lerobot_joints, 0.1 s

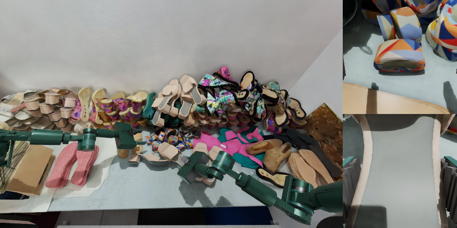R joints -87 86 49 -99 -8 65 10, 354 -66 58, 46 33 -82, 73 -67 14, 53. L joints 37 51 11 -81 -42 7 -21, 501 181 83, 30 -67 -68, -92 -39 -2, 80. Torso joints 19. Base. Camera 60 -1 837, 64 0 -77, 0 -100 0
{"right_j1.pos": -87.2, "right_j2.pos": 85.9, "right_j3.pos": 48.9, "right_j4.pos": -98.8, "right_j5.pos": -8.0, "right_j6.pos": 65.3, "right_j7.pos": 9.6, "right_grip.pos": 67, "left_j1.pos": 36.8, "left_j2.pos": 51.4, "left_j3.pos": 10.8, "left_j4.pos": -80.6, "left_j5.pos": -42.5, "left_j6.pos": 6.7, "left_j7.pos": -21.0, "left_grip.pos": 100, "t1.pos": 19.0, "forward.pos": 0.0, "left.pos": 0.0, "turn_left.pos": 0.0}

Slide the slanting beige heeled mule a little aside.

{"right_j1.pos": -87.7, "right_j2.pos": 86.3, "right_j3.pos": 49.2, "right_j4.pos": -99.5, "right_j5.pos": -8.9, "right_j6.pos": 65.6, "right_j7.pos": 10.3, "right_grip.pos": 58, "left_j1.pos": 36.8, "left_j2.pos": 51.4, "left_j3.pos": 10.8, "left_j4.pos": -80.6, "left_j5.pos": -42.5, "left_j6.pos": 6.7, "left_j7.pos": -21.0, "left_grip.pos": 100, "t1.pos": 19.0, "forward.pos": 0.0, "left.pos": 0.0, "turn_left.pos": 0.0}
